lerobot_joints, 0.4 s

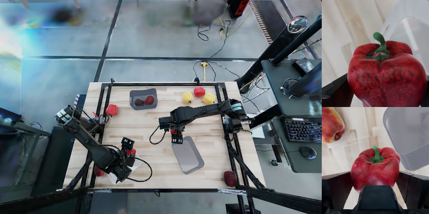R joints 6 117 104 -78 0 13, -43 -75 140, 0 0 -100, -99 10 0, 61. L joints -44 99 77 -69 -17 -19, -173 205 128, 23 -20 -95, -88 38 -29, 58. Camera -254 15 932, 42 0 -91, 0 -100 -1
{"right_j1.pos": 5.8, "right_j2.pos": 116.7, "right_j3.pos": 104.0, "right_j4.pos": -77.8, "right_j5.pos": 0.4, "right_j6.pos": 12.6, "right_grip.pos": 76, "left_j1.pos": -43.7, "left_j2.pos": 99.1, "left_j3.pos": 76.7, "left_j4.pos": -68.7, "left_j5.pos": -17.0, "left_j6.pos": -18.6, "left_grip.pos": 72}

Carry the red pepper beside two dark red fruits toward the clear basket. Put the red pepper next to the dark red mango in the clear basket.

{"right_j1.pos": 0.6, "right_j2.pos": 131.7, "right_j3.pos": 111.2, "right_j4.pos": -69.7, "right_j5.pos": 1.0, "right_j6.pos": 4.5, "right_grip.pos": 26, "left_j1.pos": -47.2, "left_j2.pos": 102.9, "left_j3.pos": 65.6, "left_j4.pos": -54.7, "left_j5.pos": -17.6, "left_j6.pos": -21.7, "left_grip.pos": 22}
